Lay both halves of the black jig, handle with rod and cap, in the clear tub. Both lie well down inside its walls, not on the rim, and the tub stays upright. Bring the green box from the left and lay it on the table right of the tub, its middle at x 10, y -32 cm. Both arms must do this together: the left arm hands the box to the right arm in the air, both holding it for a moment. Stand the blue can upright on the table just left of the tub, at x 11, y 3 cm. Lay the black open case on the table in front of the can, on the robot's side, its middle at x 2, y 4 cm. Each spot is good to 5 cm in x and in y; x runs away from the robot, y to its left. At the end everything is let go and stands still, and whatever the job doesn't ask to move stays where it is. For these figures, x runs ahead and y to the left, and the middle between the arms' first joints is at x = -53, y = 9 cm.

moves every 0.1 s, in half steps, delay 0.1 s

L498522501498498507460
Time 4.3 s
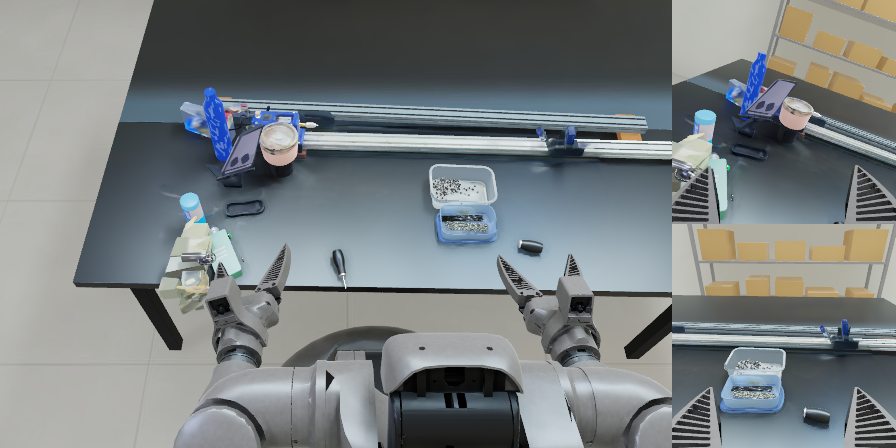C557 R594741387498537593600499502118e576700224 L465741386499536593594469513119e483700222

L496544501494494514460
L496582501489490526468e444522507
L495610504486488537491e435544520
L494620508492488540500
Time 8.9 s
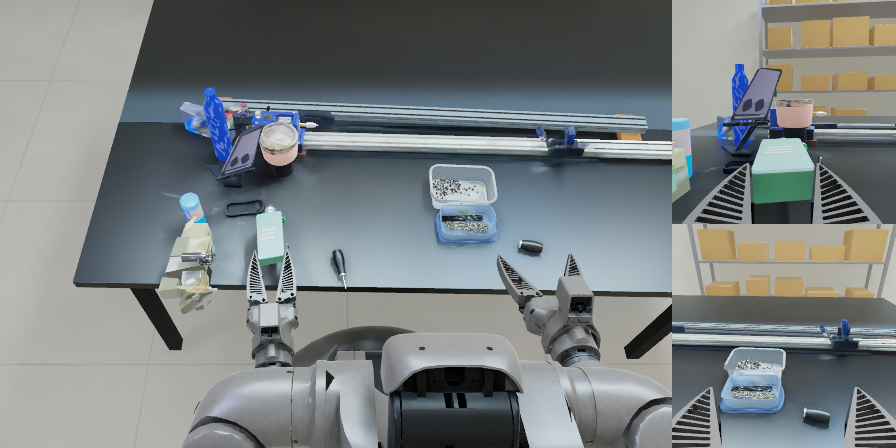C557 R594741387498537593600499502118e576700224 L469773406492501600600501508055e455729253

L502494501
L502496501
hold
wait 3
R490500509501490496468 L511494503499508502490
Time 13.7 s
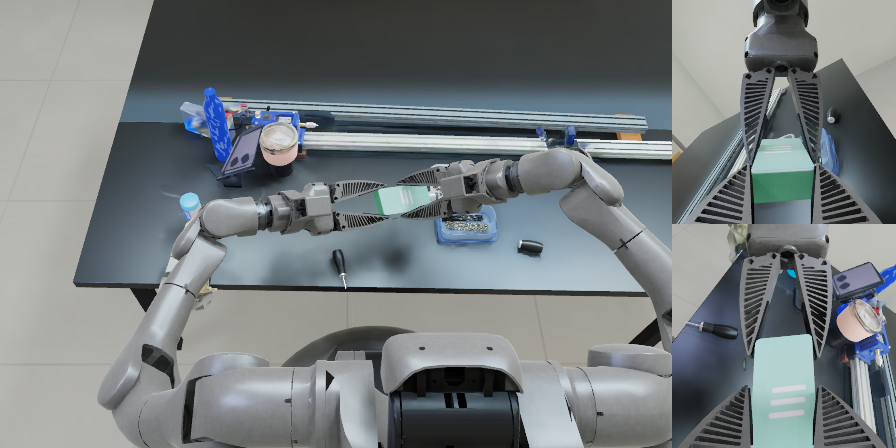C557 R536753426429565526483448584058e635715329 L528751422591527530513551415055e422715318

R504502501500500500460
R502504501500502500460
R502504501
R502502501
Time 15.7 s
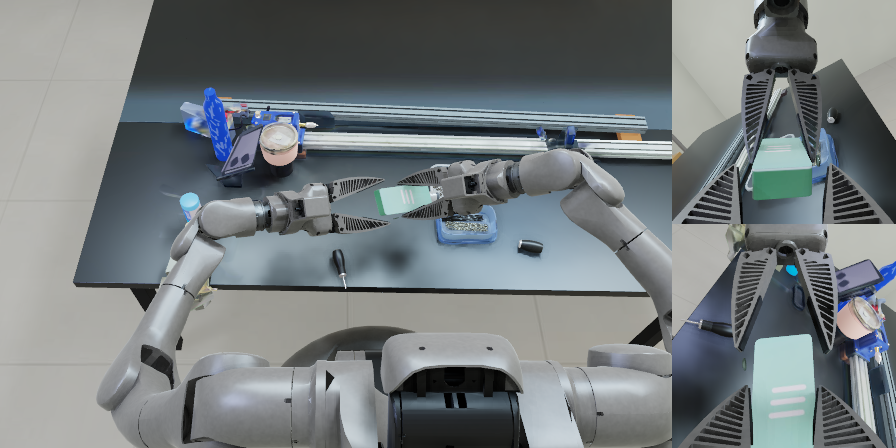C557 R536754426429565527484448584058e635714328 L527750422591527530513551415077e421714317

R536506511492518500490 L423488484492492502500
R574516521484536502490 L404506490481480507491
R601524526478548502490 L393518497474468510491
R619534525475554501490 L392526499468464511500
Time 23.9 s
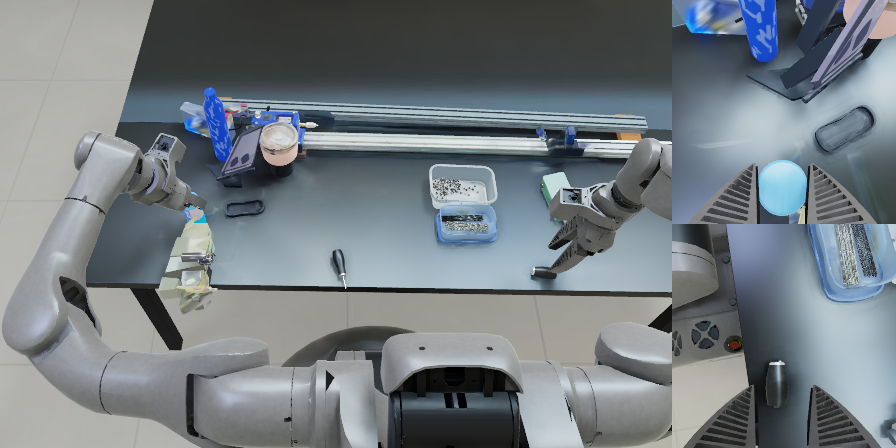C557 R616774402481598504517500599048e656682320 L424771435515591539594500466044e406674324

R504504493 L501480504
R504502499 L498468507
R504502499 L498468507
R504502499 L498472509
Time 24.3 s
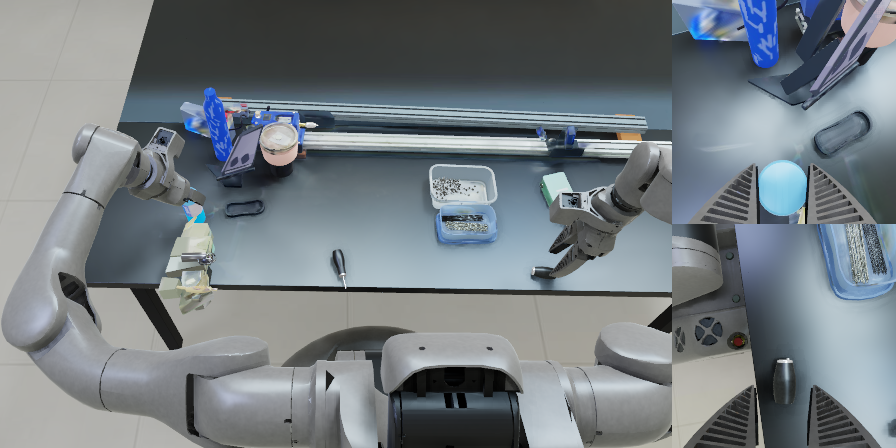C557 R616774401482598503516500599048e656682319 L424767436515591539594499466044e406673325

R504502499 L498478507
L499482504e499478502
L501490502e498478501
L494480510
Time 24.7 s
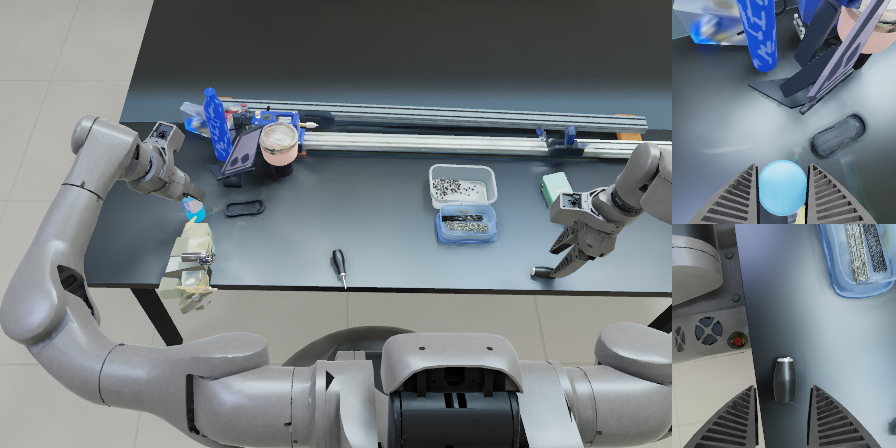C557 R617774401482598503517500599048e656682319 L425764437515591538594499466044e406671326

L498482507
L499486504
L498490501
L496490501
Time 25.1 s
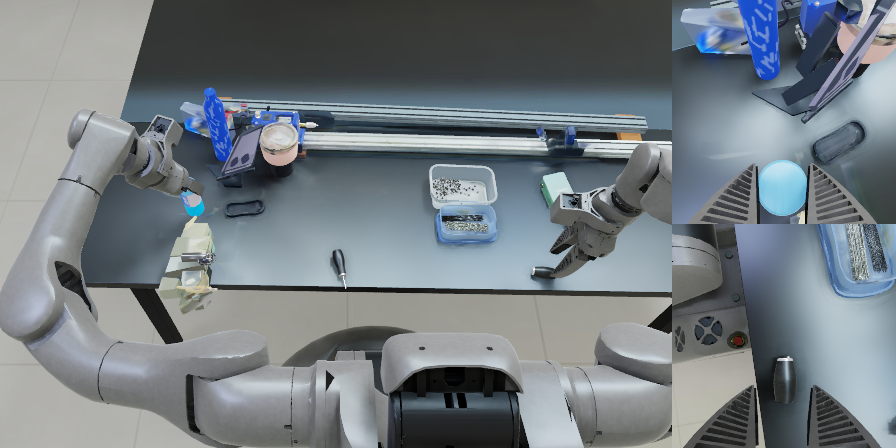C557 R617775401482598503517500599048e656682319 L424761438515591539594499466044e406669327

L498492501
hold
Le499488498
Le499488496
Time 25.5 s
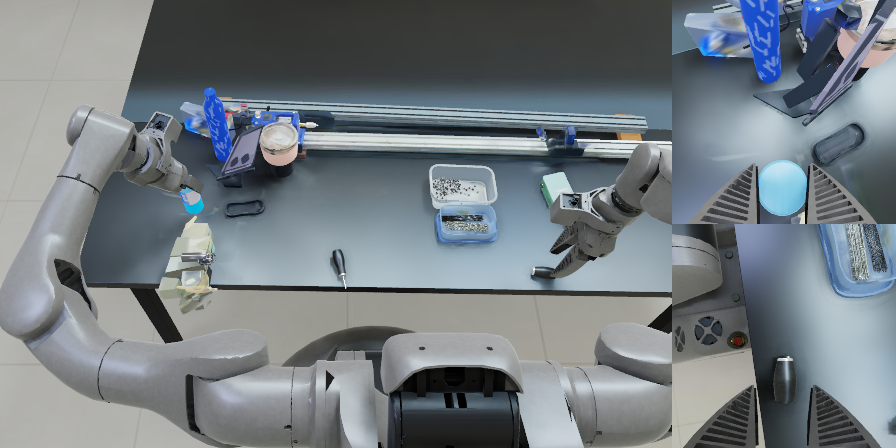C557 R617775401482598503517500599048e656682319 L424760438515591539594499466044e406668327

L495492505
hold
hold
hold
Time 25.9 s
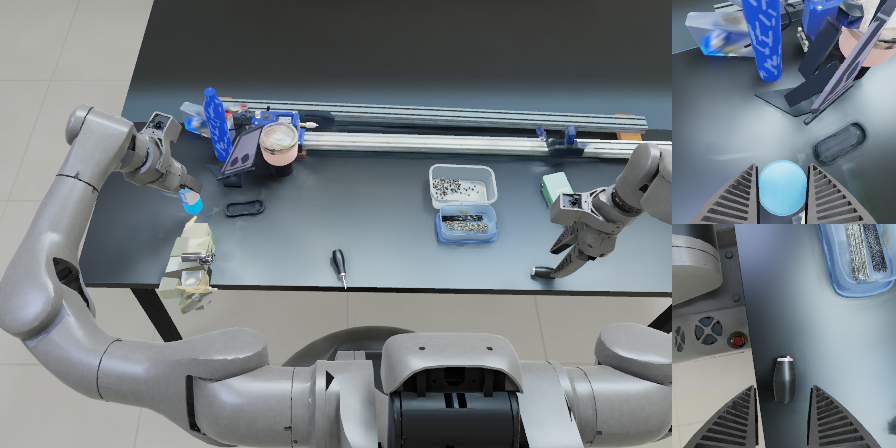C557 R617775401482598503517500599048e656682319 L424760438514591539594500466044e406667327

hold
hold
hold
R498516501
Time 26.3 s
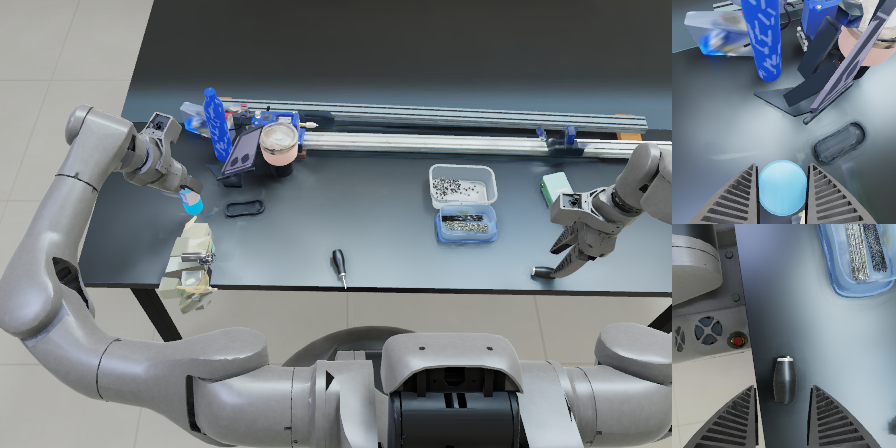C557 R617775401482598503517500599048e656682319 L424760438515591539594500466044e406667327

R494534502
R492546500499502498500
R490550501
R491540498498500501493
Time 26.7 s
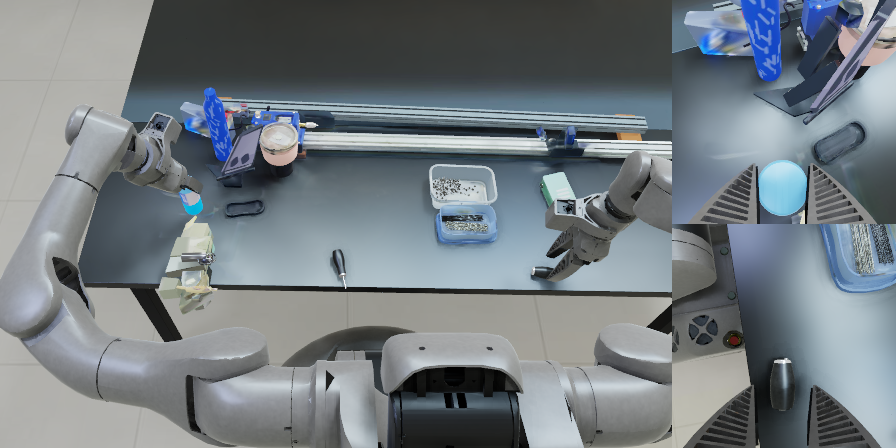C557 R616781401484599504518499598048e655684319 L424760438515591539594500466044e406667327

R493526498498500501493
R494514502501498502484
R494510500501498502489
R495506497498500501489
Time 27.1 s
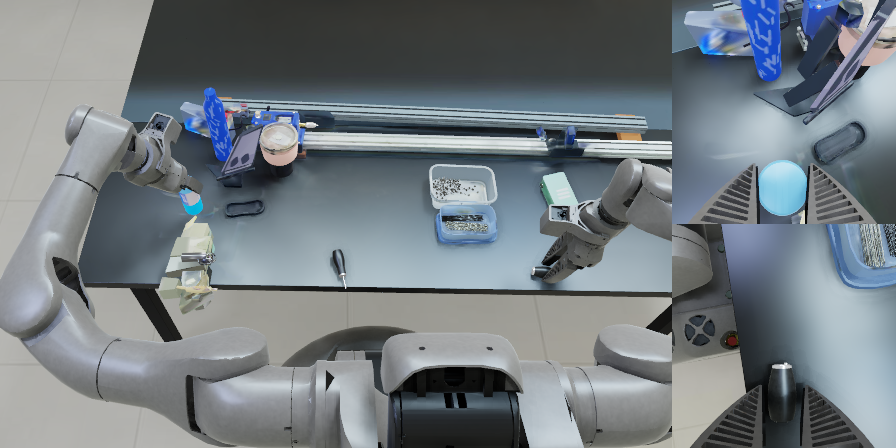C557 R616786401483599504518499598031e655686320 L424760438515591539594500466044e406667327

R495504497498500501494
R498502499
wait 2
R493478504500500500494
R490456509500500500494
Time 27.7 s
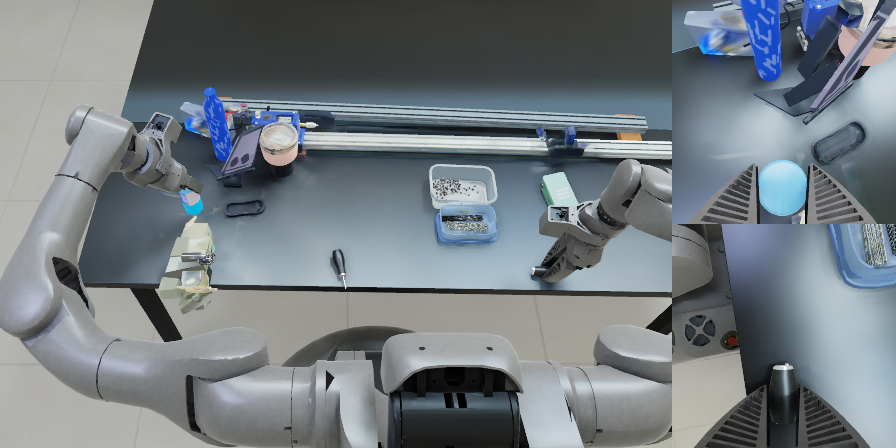C557 R615786401483599503518500598026e655686320 L424760438515591539594500466044e406667327

R491440519501500502475
R493438521501500502475
R496460516502500499475
R496484509
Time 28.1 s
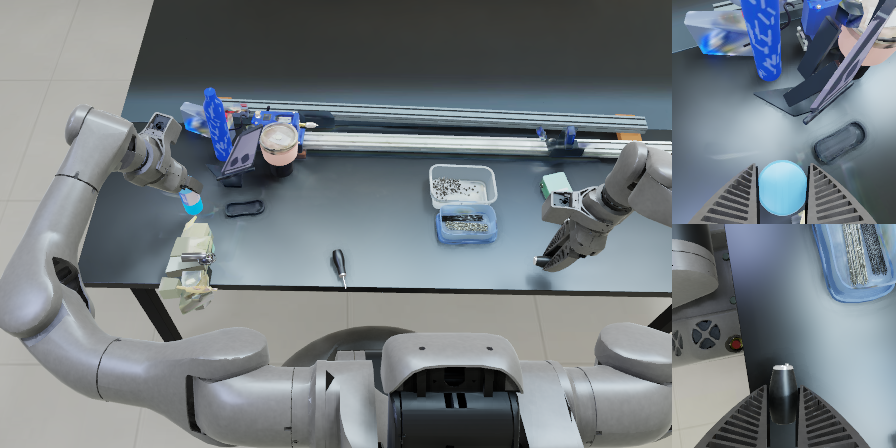C557 R614777403483599503518501598025e655685322 L424760438515591539594500466044e406667327

R495494504
R497494503
R497494503
R497494503
R497496503
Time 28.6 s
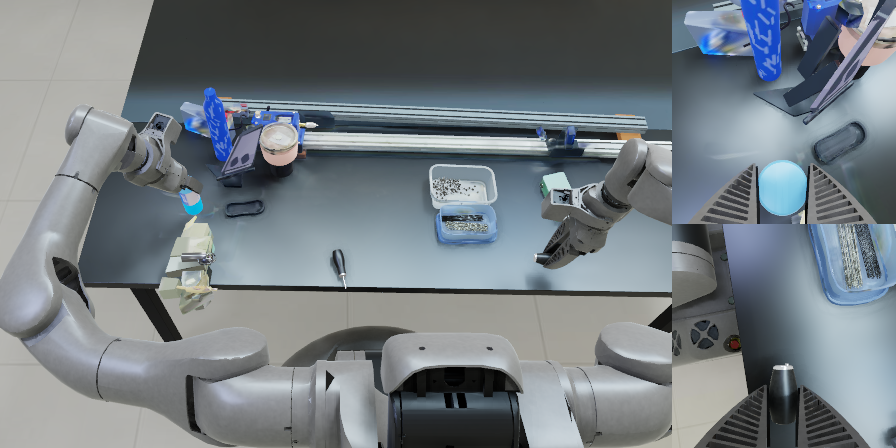C557 R614776403483599503518500598025e654684322 L424760438515591539594500466044e406667327

hold
hold
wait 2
R494496510500502500490 L521500502
R488490518500506500490 L543500505500504500490
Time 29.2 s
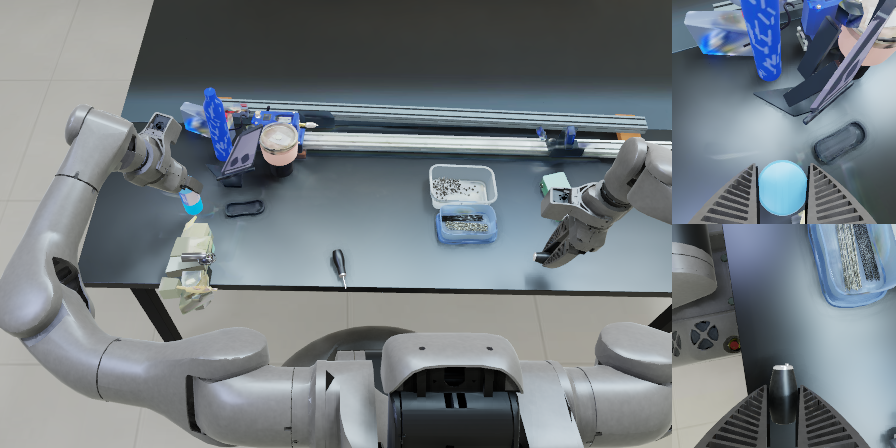C557 R613775404483599503518500598025e654684323 L424760439514591540594500466044e407668328

R477480536500510500490 L588508504500512500490
R468474550500514500490 L617508511500516500490
R456468566501518502490 L638510511498518499490
R450466574501520502490 L644504516498518499490
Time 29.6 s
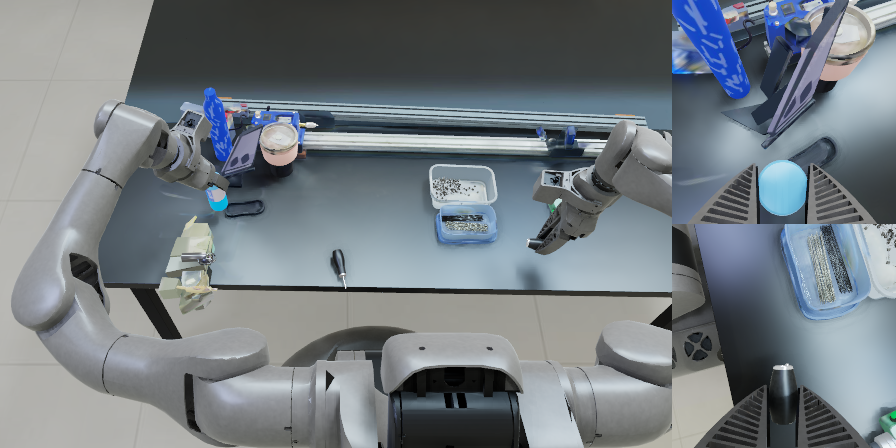C557 R609771412484599504527500596025e650686331 L442761440517591538591500459044e409671333

R446470580501522502490e452492582 L638488526502516499490
R444474580500522500490e449484583 L639484527504516499490
R446470594504524499490 L640490525502518499490
R442482591504524501490 L641494523500518500490e555492572
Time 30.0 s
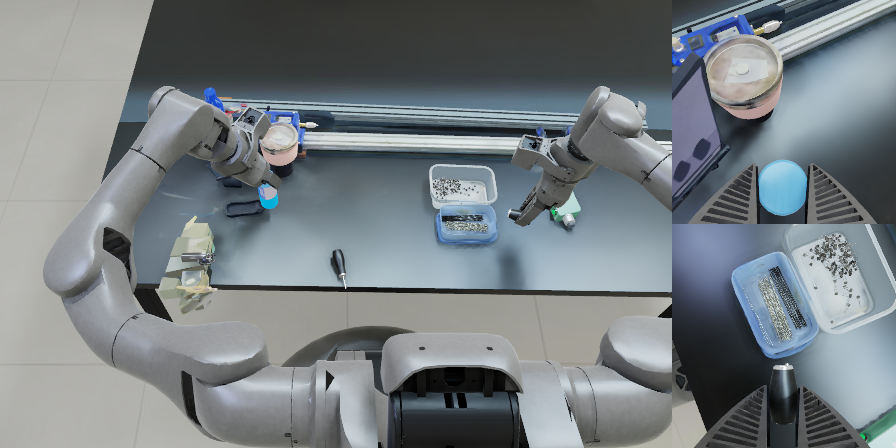C557 R599766427485599506542501591025e640686347 L469762444521591536586500449044e416672345

R442502583502522499490 L642490524502518499490
R444514582500522500490e416490569 L643486528504518499490
R448526573500520500490e415490559 L647496521502518499490
R455520575502518499490 L642498518500518500490
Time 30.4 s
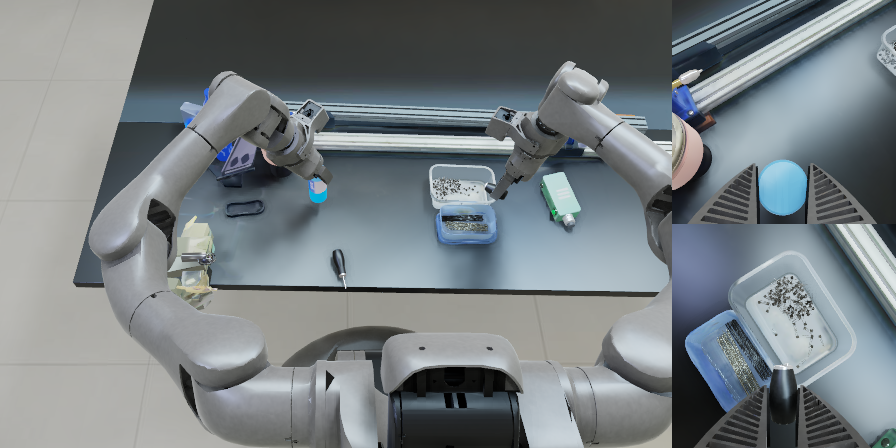C557 R589767444486599509557500582025e624686361 L497762448526591533580500439044e429671358

R458538558500516500490 L642498518500518500490e592470561
R461550546500512500490 L643494520500518500490e599460555
R472560527500508500490 L645484530503518497490
R482562511 L644494526504518499490
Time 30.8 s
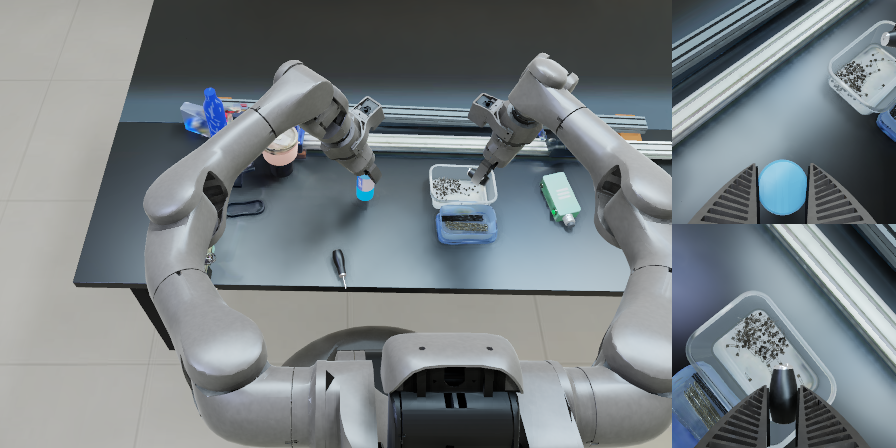C557 R582774456487598512566500575025e608687368 L524764451529591529572499430044e447668369

R492552500 L621510516502514499490
R498540499 L599520512502512499490
R499528498 L554526508502506499490e557486509
R499522498e500500500 L524522504e526490503
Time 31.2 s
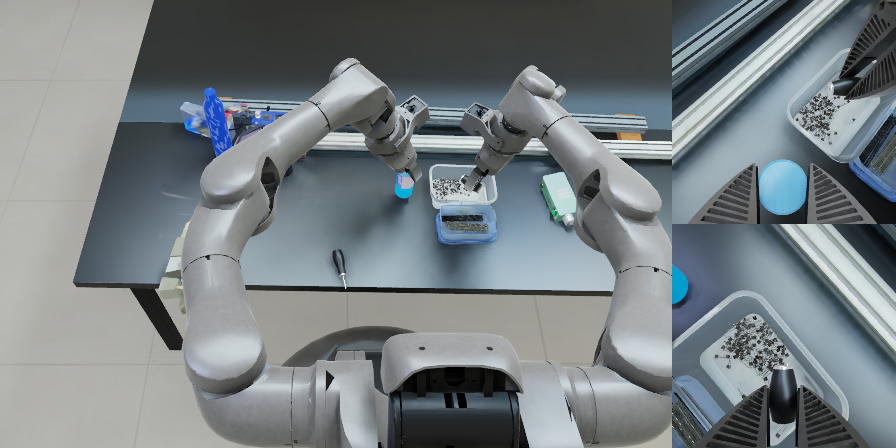C557 R581782457487598512567500574025e602691368 L545768454531591527565500424044e465664374

R499516498e501496502 L505508509
R502504506 L504506501
R501502504500500500514 L505504496500502500521
R500504500500500500514 L505504496498502501521
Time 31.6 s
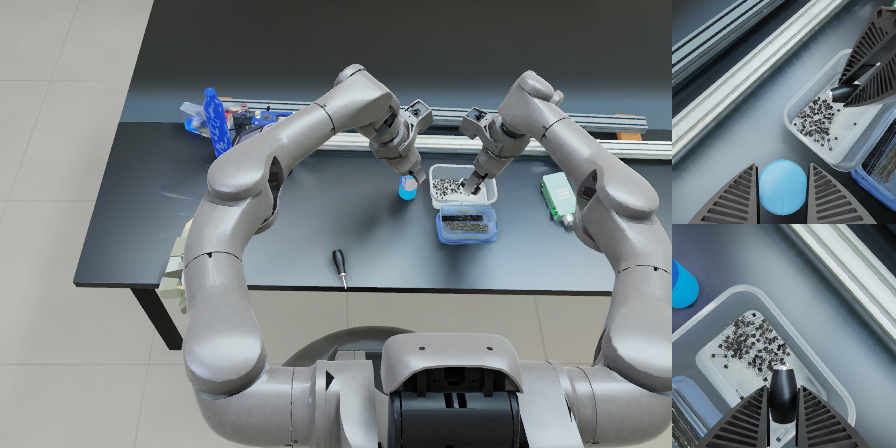C557 R581785457488599512567500574025e602691368 L546770455532591528565500424044e468663375

R498502499500500500513 L503502497498502501520
hold
hold
hold
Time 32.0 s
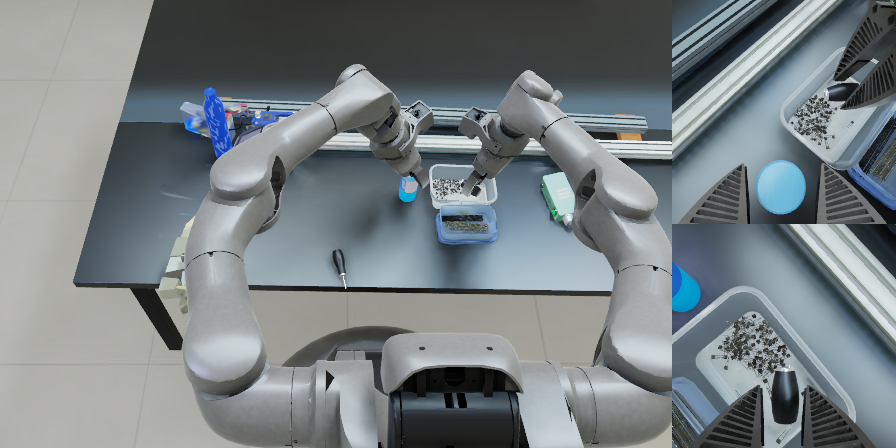C557 R581784457487599512567500574037e602691369 L546770454532591527565500424063e469663375

hold
hold
hold
hold
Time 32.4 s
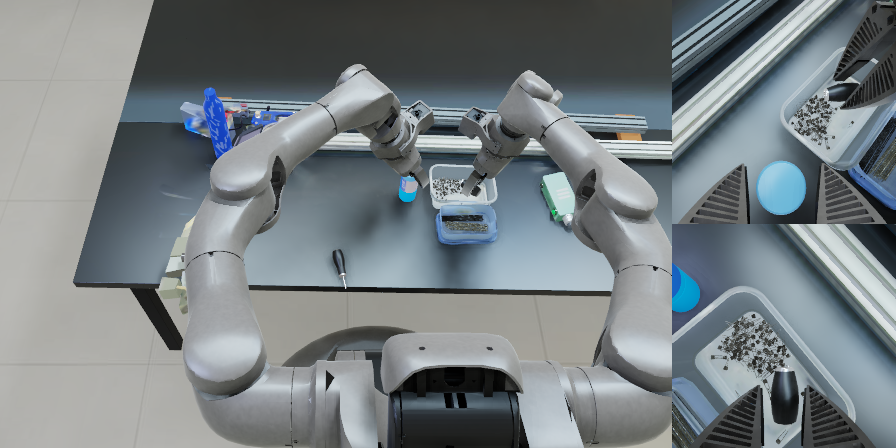C557 R581784457487599512567500574037e602691369 L546770455532591527565500424063e469663375

hold
R500482500 L497488497
R500460500 L492478494
R473436487502504501500 L475464484
R450426470505510503500 L459458480497502503500
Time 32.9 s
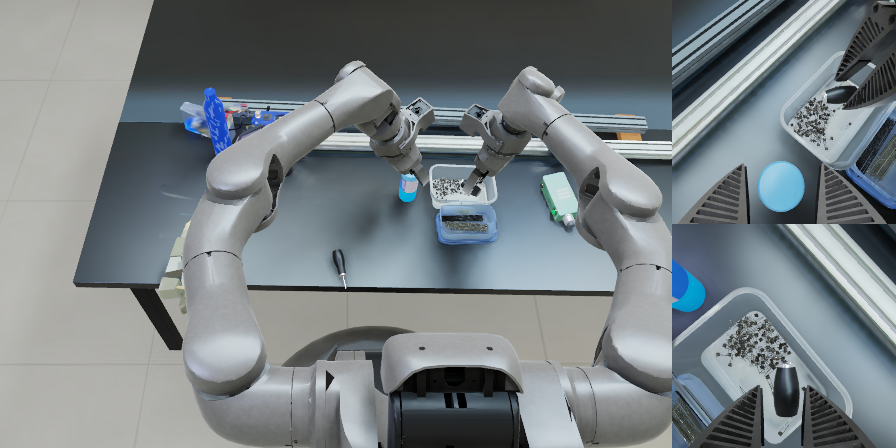C557 R580780456488599512568500574037e604689369 L546767454532591527564500423063e467661375

R449448467505510503511 L428472481494508510489e465450495
R461480465500510500511 L408484482494514514489e473440493
R469478478504510499506 L403484496496514514495
R464464489508510500500e523444508 L402490500496514516500
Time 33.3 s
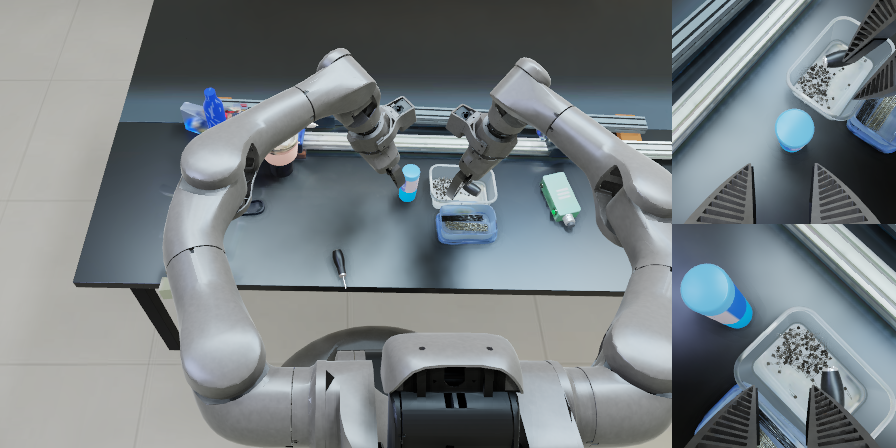C557 R569774448486598513572501569046e610685368 L531764449527594520558501419051e461654374

R460468482506512500500e518458505 L403500496494516516500
R456468483506512500500e511472503 L408500497494516514500
R456472483506510500500 L408500497494514514500
R460480482506510500500 L406502497496514516500
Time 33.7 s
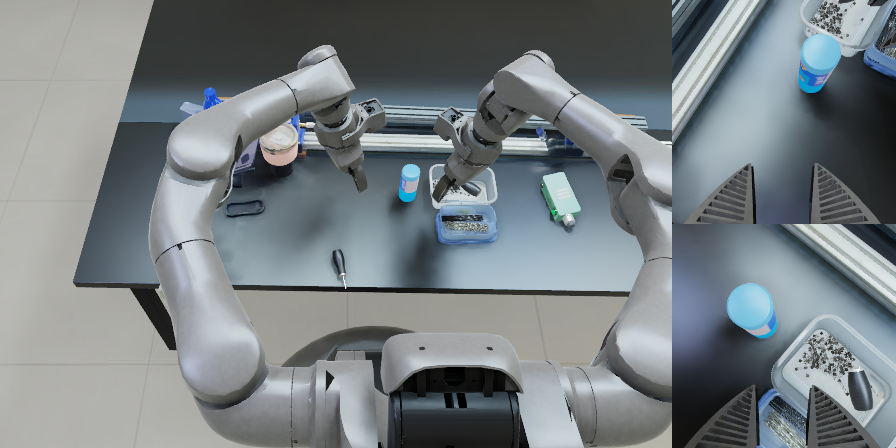C557 R561769443487598516578500563046e613679369 L511766447517598513548503412051e459647372

R458494470504510501500 L406502497496516516500
R456500469502510501500e515490496 L407504493494516514500
R440498463505514503500e518480497 L409504494494516514500
R425478471509518502500 L407506495494516514500
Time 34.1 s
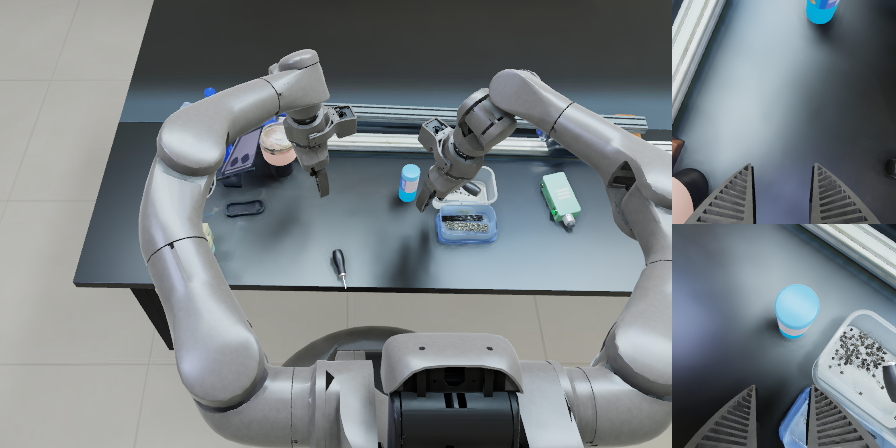C557 R551769435487598518582500557046e614681368 L490768445506600506537504407051e457644371

R416488459509518502500 L407506495494516514500
R410498453509518504500 L407508493494516514500
R408508445505518505500e491470511 L409510492492514515500
R411510444505518505500e479442521 L409514492492514515500
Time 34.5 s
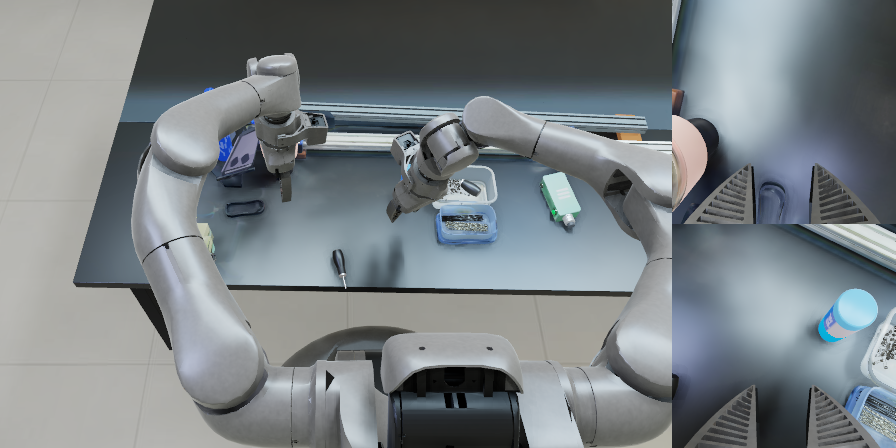C557 R536769425490597524589498545046e614679368 L470770443495600501525502403051e456643371

R402490463512518505500 L424522494496514514500e490516501
R399494458510518506500 L438528495496512509500
R402504453509516504500 L466536489495506504500
R402508453509516504500e409452524 L486536494
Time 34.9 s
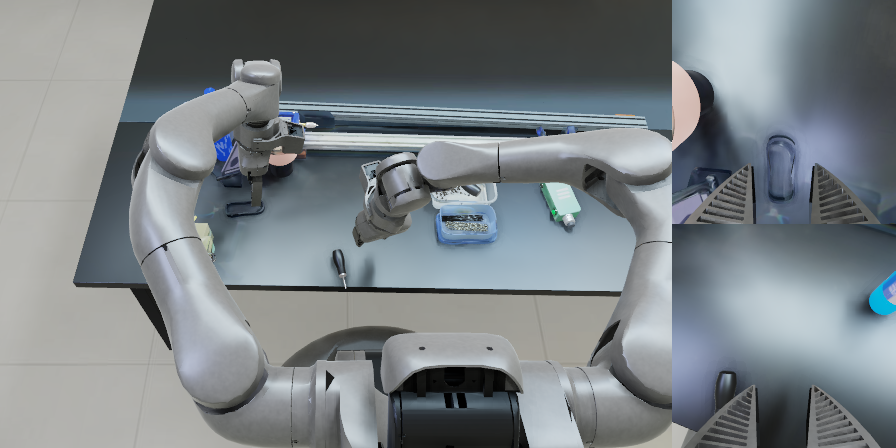C557 R518773413491595528595499532046e607670372 L455774442487599498516501401051e455646371

R421504464507512504500 L498524494
R437500476507508504500 L501510498
R469500486502504501500e464484504
R488500493e482484503
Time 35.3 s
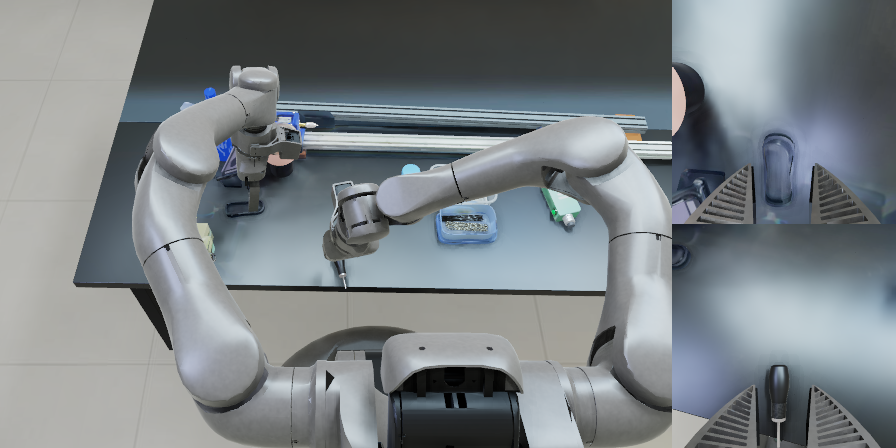C557 R505775406492594532597500523046e594666375 L454777441486599497515500401051e455648372

R492492508 L499504498
R495494505 L499504498
R495496505
R495496504
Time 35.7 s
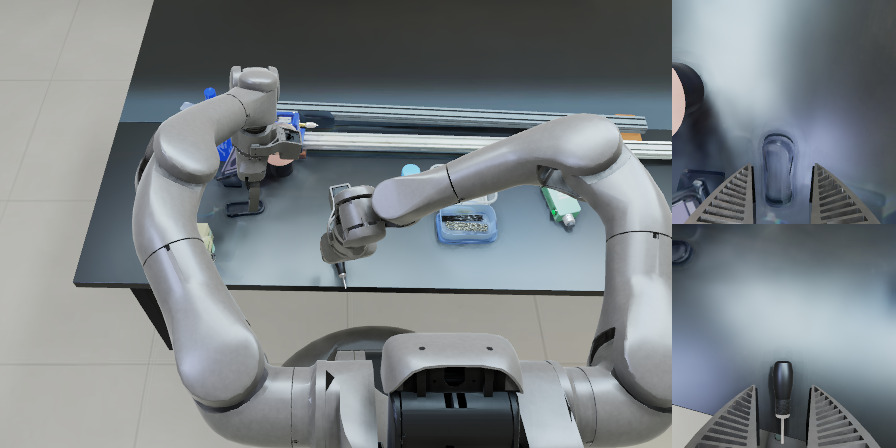C557 R505775405492594532597500523046e592664375 L454777441486599497515500401051e455649372

R497498503
hold
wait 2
R499510504 L501516502501498502500
R498520509502502499500 L499530502501496502500
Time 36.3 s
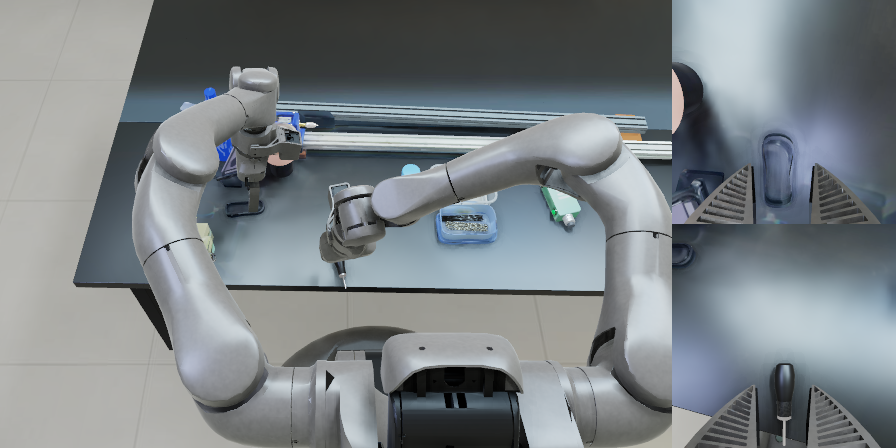C557 R504775406492594533597500523046e592664375 L454778441486599498515500401051e455649372

R497536511e480496502 L498534499
R494546510500502500500e475498501 L498532499500496500500
R492530515501502502496 L499526498
R494524510 L501520498499496498500
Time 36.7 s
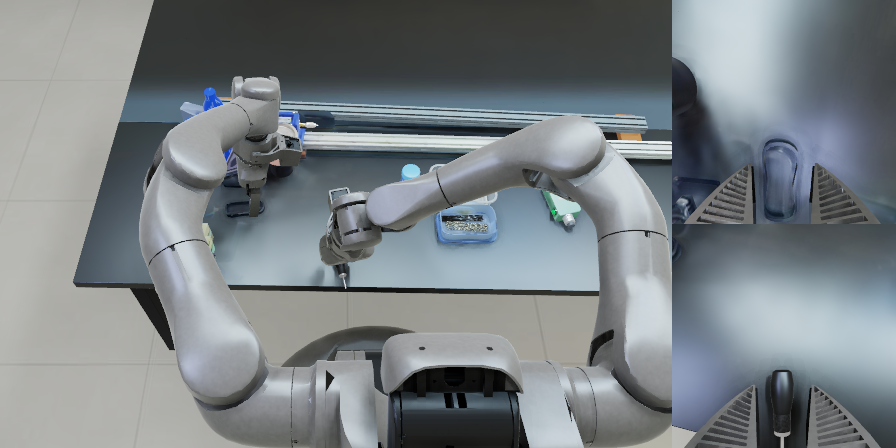C557 R504782409493594534598500522045e589665375 L453784442485599498517500402051e457653373

R499522502500500500491 L504512499
R498516499500500500494e485492500 L504508499
R497512497500500500488e485486500 L506506498e516502504
R495500505500500500491 L506506498e518502503
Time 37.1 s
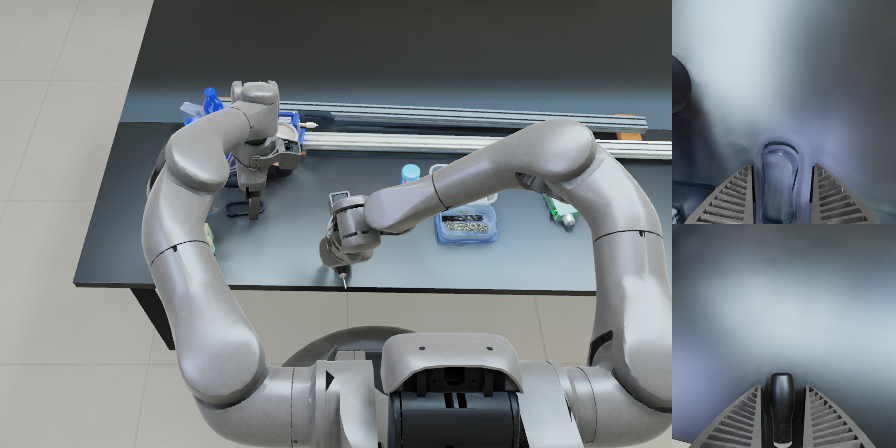C557 R504786409493594533598500521033e587665375 L453787441486599497519500402051e458655373

R499500502500500500489 L504496507500500500460
R500502500500498500493 L504496505500500500460
R499502498 L504500499500500500468
L501500498500498500468
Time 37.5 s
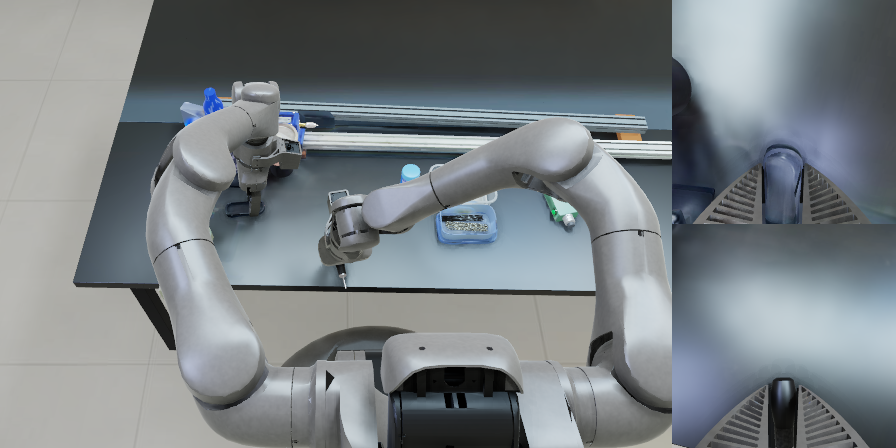C557 R503786410492594534598501520023e586664375 L454787442486599497518500402033e460655374

L499498498500498500468
R506478500499498498504 L505476496
R511456503 L510454493
R513442509500500500490 L511442495
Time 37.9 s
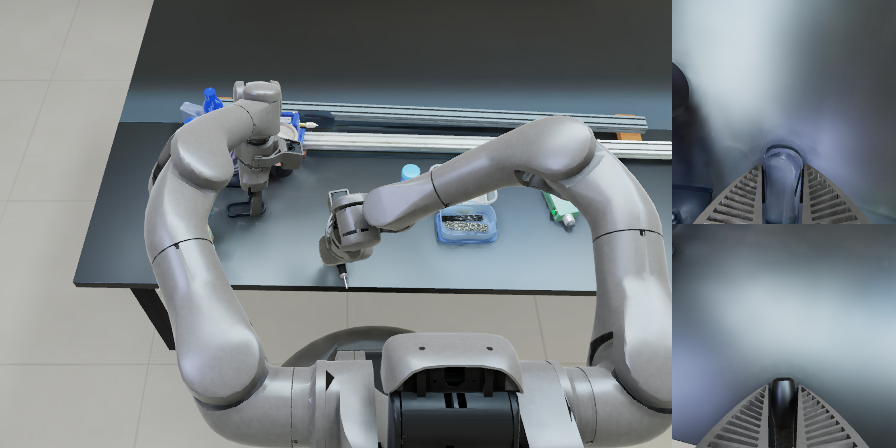C557 R504783410493594533598500521023e587663375 L455785441486599497519500402033e459653373

R515440510 L511440495
R510462507 L506462498
R504486505 L502484501
hold
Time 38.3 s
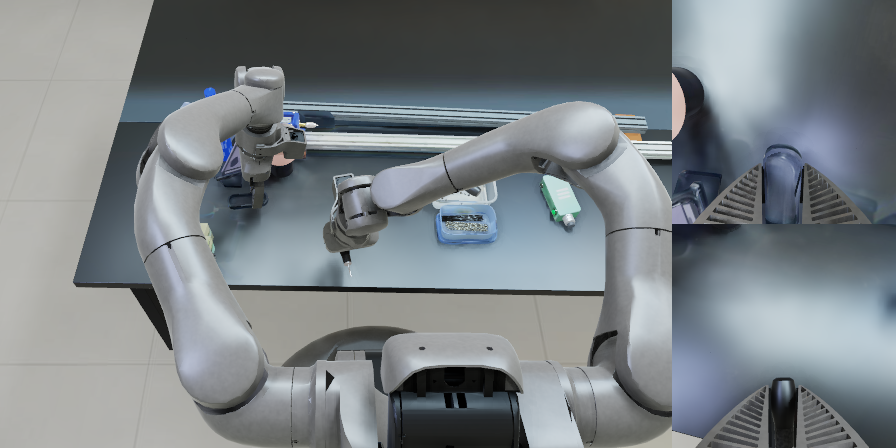C557 R506775411492594533598500521022e590657375 L457776440486599498519500402033e457646372

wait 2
R515486508500496500490
R526474520500490500490
R551452542500480500490
R571436555502472499490
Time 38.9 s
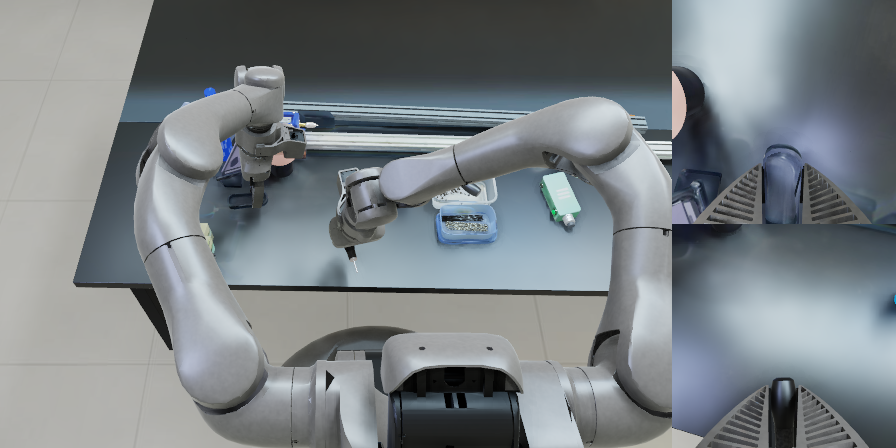C557 R510771414491594532596500527022e595653375 L457776440486599497519500402033e457646372

R588428569502470501490 L521502494500508500490
R593428572500468500490 L543502490500518500490
R600434576502466499490 L583500485500534500490
R602442575502464499490e565492473 L613500481500546500490
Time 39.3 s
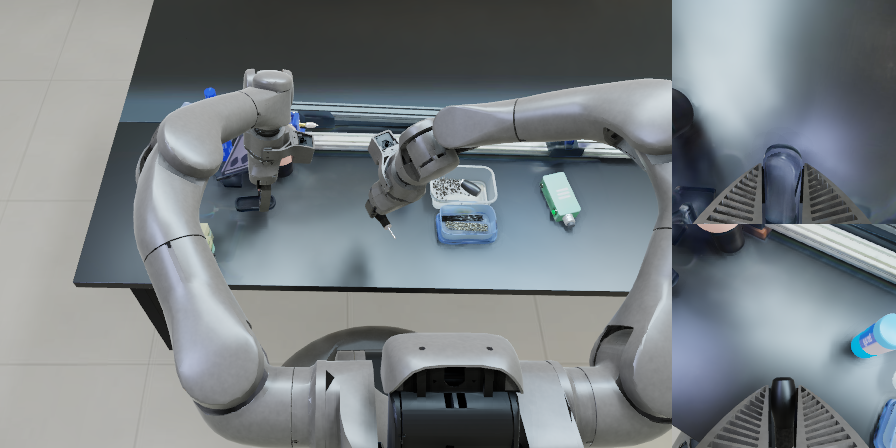C557 R526758426483594530587500550022e610644370 L463776438486599498511499401033e458644372

R598462566500468500490e551512482 L635502477500554500490
R589480558498474501490 L639502477502556499490
R580502548496476499490 L642502474502558499490
R572510548498476501490 L642500474502558499490
